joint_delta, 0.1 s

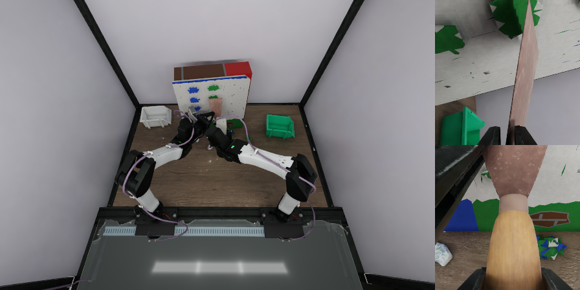R joints 55 95 75 -17 41 26, 355 0 233, 87 10 -48, 12 -99 1, 28. L joints -31 96 55 41 7 -74, 432 32 268, 79 -61 -2, -16 -25 96, 7. Camera -168 0 958, 52 1 -85, 0 -100 -1

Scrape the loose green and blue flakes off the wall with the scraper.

R508521544497508514472 L517481515480517515497
